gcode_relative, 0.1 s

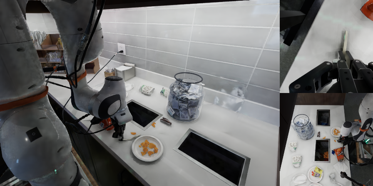R 293 89 13, 1 1 -100, 85 52 1, 8. Camera 16 -346 574, 60 62 -50, 72 -70 -1

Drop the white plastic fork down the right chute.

G91 G1 X0.0 Y-0.2 Z5.4 A0.0 B0.0 C0.0 S0.0
